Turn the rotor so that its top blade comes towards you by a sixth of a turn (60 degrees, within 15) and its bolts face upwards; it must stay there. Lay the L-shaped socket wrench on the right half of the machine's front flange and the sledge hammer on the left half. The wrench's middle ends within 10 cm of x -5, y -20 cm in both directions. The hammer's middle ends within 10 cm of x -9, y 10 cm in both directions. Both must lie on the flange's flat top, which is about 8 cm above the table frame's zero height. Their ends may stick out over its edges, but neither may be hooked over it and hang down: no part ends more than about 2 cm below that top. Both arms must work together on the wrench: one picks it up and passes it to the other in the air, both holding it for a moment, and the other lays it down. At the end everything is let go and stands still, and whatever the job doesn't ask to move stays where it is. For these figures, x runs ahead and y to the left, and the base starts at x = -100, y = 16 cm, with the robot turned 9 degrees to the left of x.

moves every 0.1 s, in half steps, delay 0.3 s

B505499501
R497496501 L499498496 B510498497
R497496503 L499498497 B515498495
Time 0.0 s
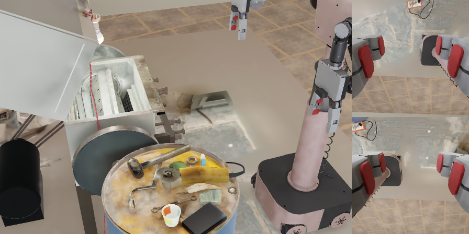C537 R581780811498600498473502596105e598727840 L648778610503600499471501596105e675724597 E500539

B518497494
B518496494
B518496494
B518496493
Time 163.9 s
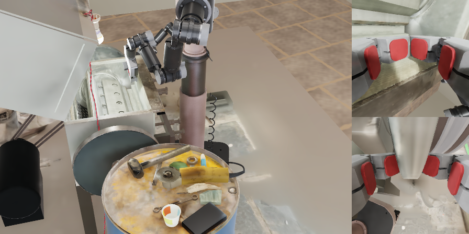C537 R416872849434573483475501597015e538777887 L431834789491580559476441577000e481772687 E524560

R504506499
R503504499
R505504497
R505502497
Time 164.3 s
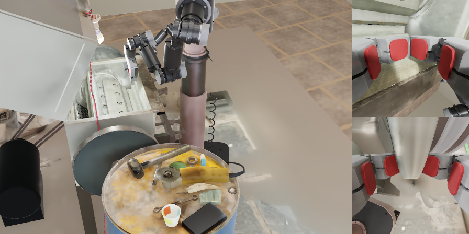C537 R416873849434573482475501597015e538777886 L431834789491580559476441577000e481772687 E524560

R504500499
R503502499
R503502497
hold
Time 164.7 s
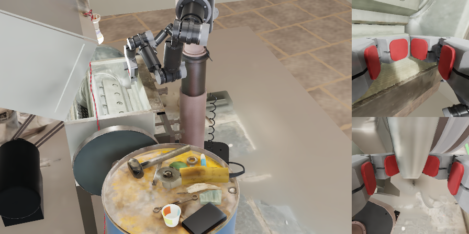C537 R416873849434573482475501597015e538777886 L431834789491580559476441577000e481772687 E524560

hold
R504498499499500502510
R506496500500500500511
R508494501498502499514
R506492502500500500517
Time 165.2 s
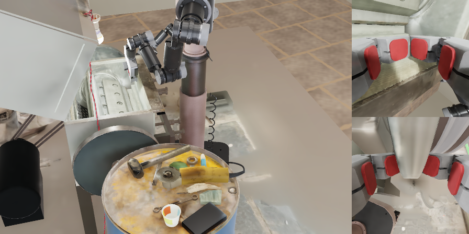C537 R416873849434573482475501597015e538777886 L431834789491580559476441577000e481772687 E524560

R508494503500500500518
R506494502500500500519
R504498501498502499516
R500498500498502499511
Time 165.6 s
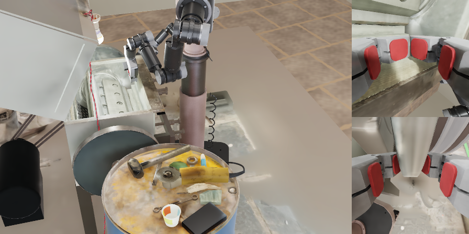C537 R418872849434573482474500597041e540777887 L431834789491580559475441577000e481772687 E524560

hold
hold
hold
hold
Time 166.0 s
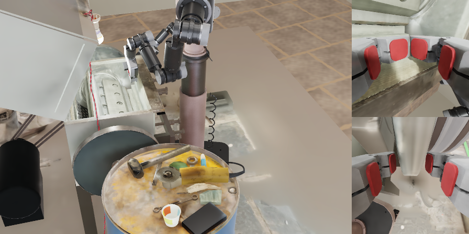C537 R418872849434573482474500597063e540776887 L431834789491580559475441577000e481772687 E524560

hold
hold
R502490501
R502478501
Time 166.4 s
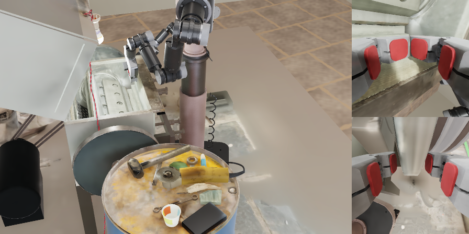C537 R418872849434573482474500597062e540776888 L431834789491580559475441577000e481772687 E524560

R502450501502500494500
R502428501503500492500
R493422496503498492500
R487422494503498492500
R477420494502498494500
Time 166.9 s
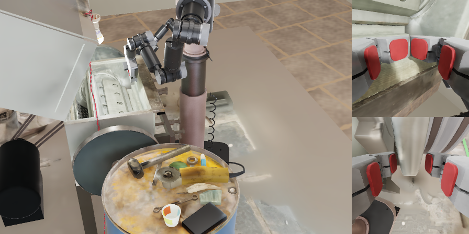C537 R419864850436575484476500597062e538775893 L431834789491580559475441577000e481772687 E524560

R471422492500500494500
R464426488500500494500
R458428488503500492500
R448430485502498494500
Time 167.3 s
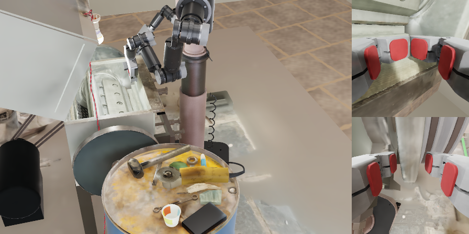C537 R416848849441579485475500597062e527774898 L431834789491580559476441577000e481772687 E524560

R442434483502498494500
R442442485503500492500
R435444480502500494500
R449460487
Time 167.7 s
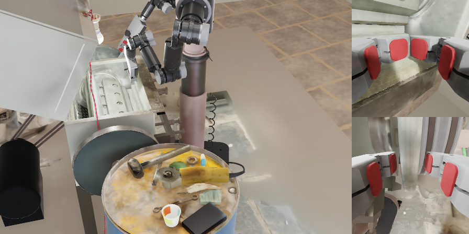C537 R407833847446583486475500597062e507771896 L431834789491580559476441577000e481772687 E524560

R467476491501500498500
R477486494
R475486494501500498500
R477488494
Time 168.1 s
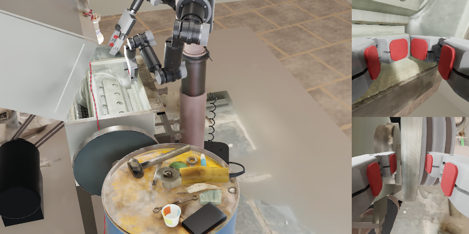C537 R396824843450585487474500597062e490765890 L431834789491580559475441577000e481772687 E524560

R479488495501500498500
R479490495501500496500e470474496
R475488492e469470498
R472490495501500498500
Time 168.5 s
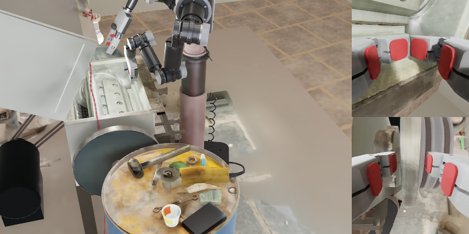C537 R391822842451586487474500597062e484761888 L431834789491580559475441577000e481772687 E524560

R474492495
R477490494501500498500
R481492494501500496500
R485494495
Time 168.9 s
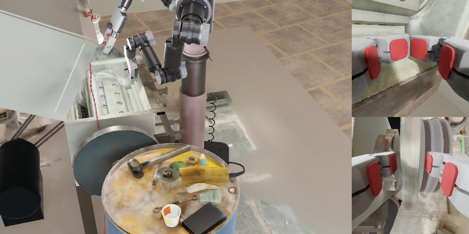C537 R386820841453587488474500597062e478755887 L431834789491580559475441577000e481772687 E524560

R486496497
R487498496e484478503
R487498496501500498500e482476502
R485496499
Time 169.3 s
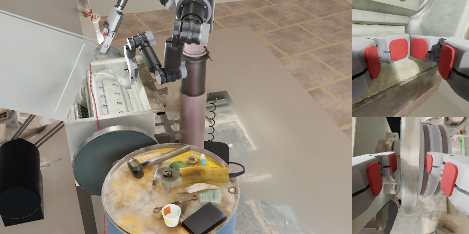C537 R382819840455588488474500597062e474751884 L431834789491580559475441577000e481772687 E524560

R485496499
R489498496501500498500
R491498497
R494498498
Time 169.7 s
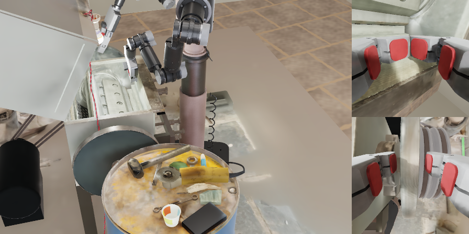C537 R379818839455589488475500597062e472748884 L431834789491580559475441577000e481772687 E524560

R496500499
R492498497
R492498497e491484503
R494500498501498498500e491484503
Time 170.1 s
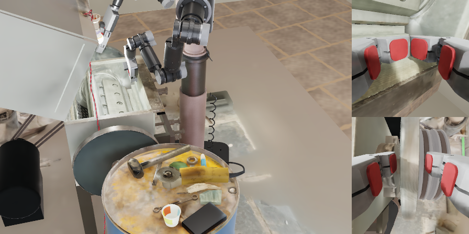C537 R378818839456589489475500597062e470746883 L431834789491580559475441577000e481772687 E524560

R495500503
R497498503500500500490
R500500500500500500490
R500502500
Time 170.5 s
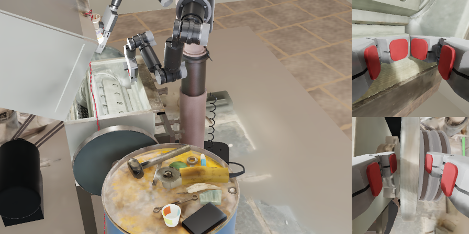C537 R376818838457590489474500597062e469743883 L431834789491580559475441577000e481772687 E524560

hold
hold
hold
hold
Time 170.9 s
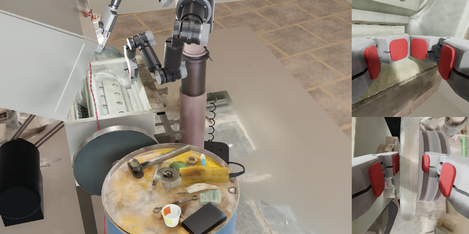C537 R376818838457590489474500597050e469743882 L431834789491580559475441577000e481772687 E524560

hold
hold
R500498500500500500494
R500500500500500500494
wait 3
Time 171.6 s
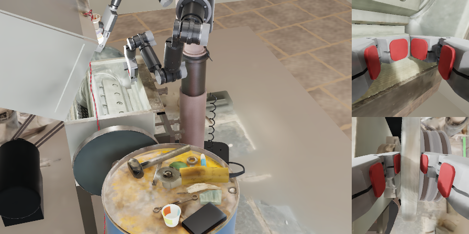C537 R376818838457590488474500597043e468743882 L431834789491580559475441577000e481772687 E524560

R500500500500500500496
hold
R498500499500500500509
R500502500
R500502500500500500495
hold
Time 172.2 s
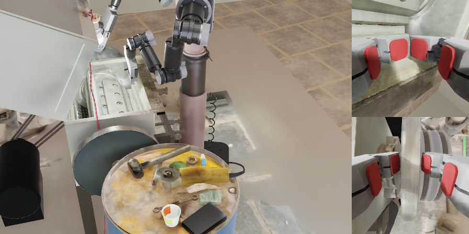C537 R376818838457590488474500597038e468743882 L431834789491580559475441577000e481772687 E524560

R498502499500500500510
hold
R500502500500500500493
R498504499
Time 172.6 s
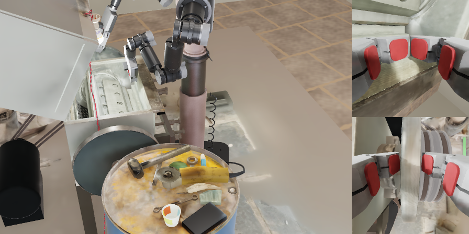C537 R376819838457590488474500596033e468743882 L431834789491580559475441577000e481772687 E524560

R497504501500498500507
R498502499
R500504500
R500504500500500500496
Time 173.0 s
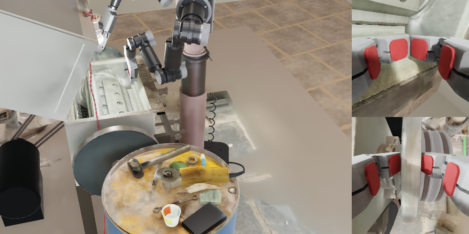C537 R376819837457590488474500596025e468743882 L431834789490580559475441577000e481772687 E524560

R497504501
R498504499502500501505
R500504500
R499504502500500500496
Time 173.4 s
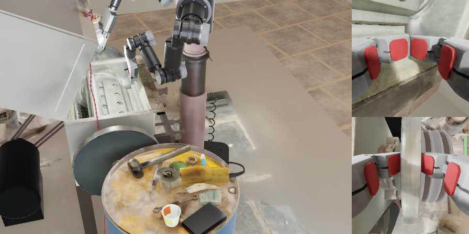C537 R375820837457590488475501597020e469743882 L431834789491580559475441577000e481772687 E524560

hold
R500502500
R500502500500498500506
R499500502500498500507
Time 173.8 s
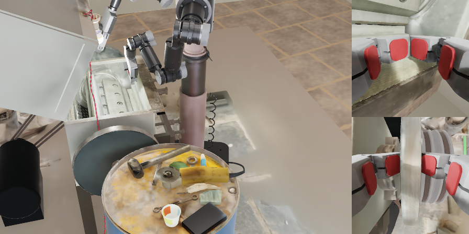C537 R375820837457590488475501597017e468744881 L431834788490580559475441577000e481772687 E524560

hold
hold
hold
hold
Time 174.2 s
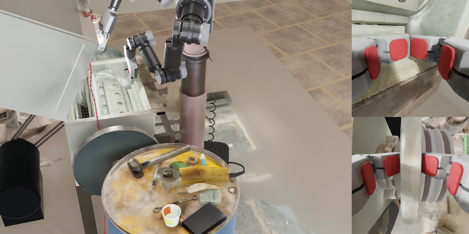C537 R376821838458590488474501597016e469744882 L431834789491580559475441577000e481772687 E524560

R502500501
hold
R506500502
R509502503
R513502505499500502500
R518502504499500502505
R523504506501498503505
R525504507501498503506
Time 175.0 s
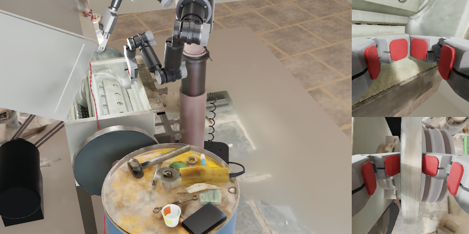C537 R376821838457589488475501597016e469745883 L431834788490580559475441577000e481772687 E524560

R529506508499498502506
R528506510499500504505
R516506508
R517508506500500500505
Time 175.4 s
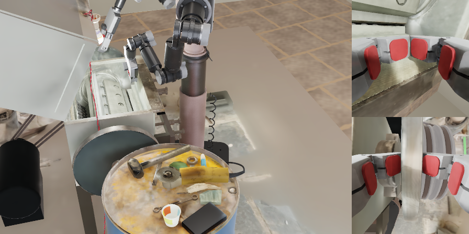C537 R380821838455589488475501597015e472748885 L431834788490580559475441577000e481772687 E524560

R525508507499500502500
R518504504e520524498
R517506506500498500505e521524494
R525510507501498503505
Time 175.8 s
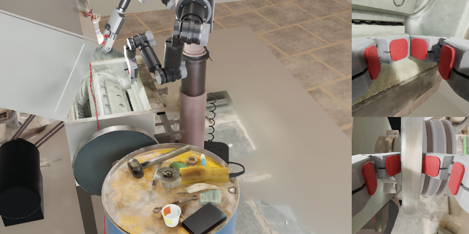C537 R384822840454588487474501597015e476752889 L431834789491580559475441577000e481772687 E524560

R528512505
R529514508499500502505
R519508507499500502506
R519510507499500502505
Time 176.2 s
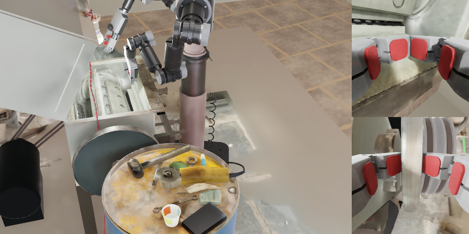C537 R388823840451586487475501597015e481758889 L431834788490580559475441577000e481772687 E524560

R525514508
R519510506
R517510506e525518496
R523514508499500502500e537526498
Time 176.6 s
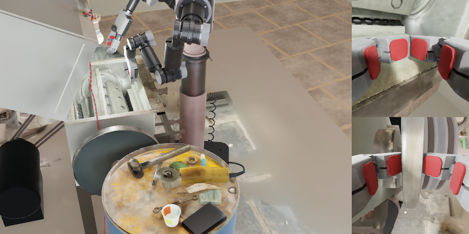C537 R392825842450585486474501597015e486761891 L431834788490580559475441577000e481772687 E524560

R518512504
R517512506499500502500
R523516508
R517512506
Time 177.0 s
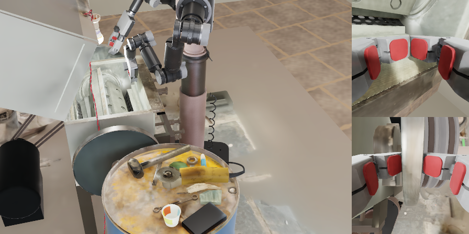C537 R395826842449585485475501597015e491765892 L431834788490580559475441577000e481772687 E524560

R517512506499500502500
R523518508
R527524507499500502500
R526522509e540520499
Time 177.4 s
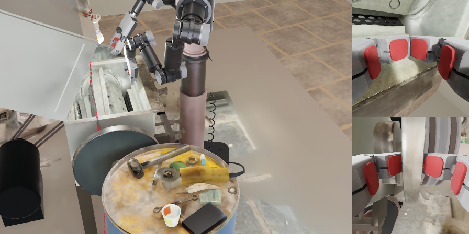C537 R398828843448584485474501597014e494767893 L431834788490580559475441577000e481772687 E524560

R519516506e525514494
R516516503
R521520505501500503500
R516514503
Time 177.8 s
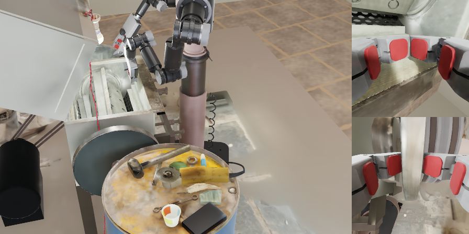C537 R402832844446582484474501597015e502770894 L431834788490580559475441577000e481772687 E524560

R518516504
R519520506499500502500
R513514505
R515516505
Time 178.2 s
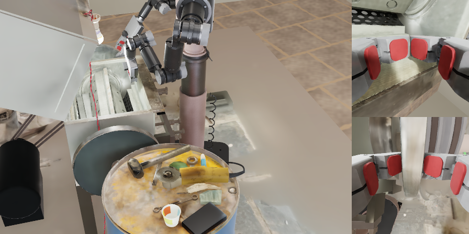C537 R405835845445582485474501597015e507772894 L431834789490580559475441577000e481772687 E524560

R517524506499500502500
R512516502
R515518505
R517522506499502502500
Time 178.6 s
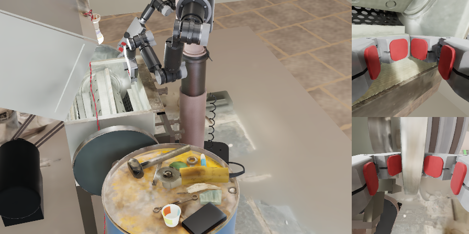C537 R407838845443581484474501597014e512773896 L431834789491580559475441577000e481772687 E524560

R512514502
R514518503
R515524505499500502500
R515528505
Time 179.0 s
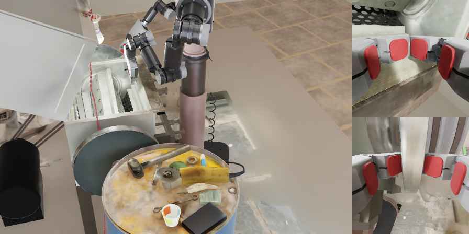C537 R409841846442580484474501597014e518774896 L431834789491580559475441577000e481772687 E524560

R518530504499500502500
R512518502
R511518504
R511524504499500502500
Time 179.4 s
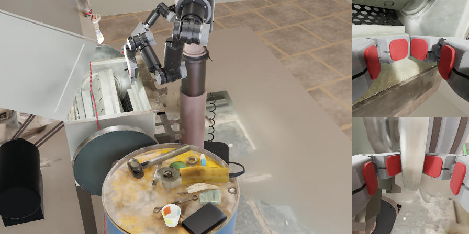C537 R411845847440578484474501597014e522774897 L431834789491580559475441577000e481772687 E524560

R509516503
R511520504
R510526501
R509528503499500502500
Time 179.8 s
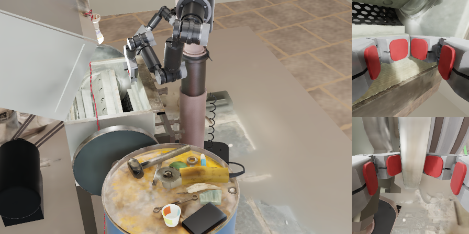C537 R413849847439577483474501597015e527775897 L431834789491580559475441577000e481772687 E524560

R509528503
R509518503
R508518503499500502500
R508526501
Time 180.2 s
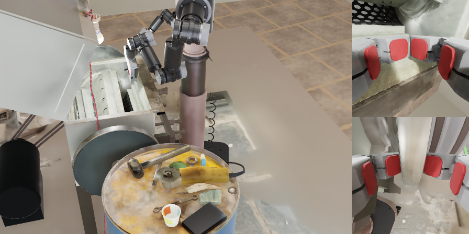C537 R414854848438577483474501597014e530775896 L431834789491580559475441577000e481772687 E524560

R508518501
R504516501499502502500
R504522501
R506518500
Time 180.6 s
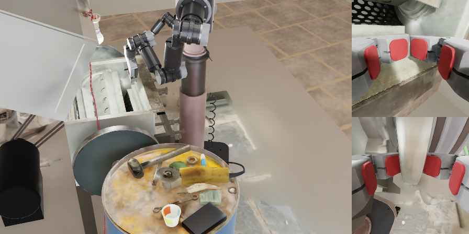C537 R415858848437576483474500597015e533775896 L431834789491580559475441577000e481772687 E524560

R504516501499500502500
R504518501
R506520502
R504512501
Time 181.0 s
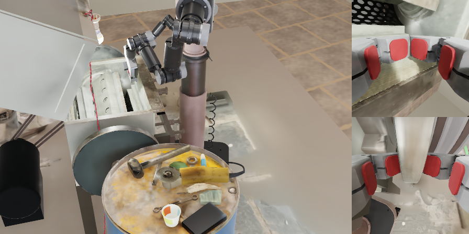C537 R416862848436575483475500597014e535775893 L431834789491580559475441577000e481772687 E524560

R502510501497500501500
R502514501
R504514501
R502512501
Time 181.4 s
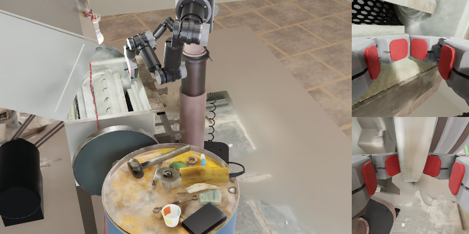C537 R416865848436575483475500597015e536776892 L431834789491580559475441577000e481772687 E524560

R502510501
R502510501499500502500
R502510501
R502508501
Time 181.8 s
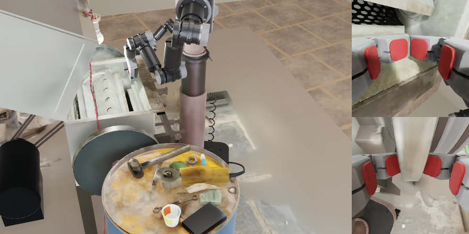C537 R416867848435574482474501597015e537776891 L431834789491580559475441577000e481772687 E524560

R500506500
R500506500
R502506501
R503506499
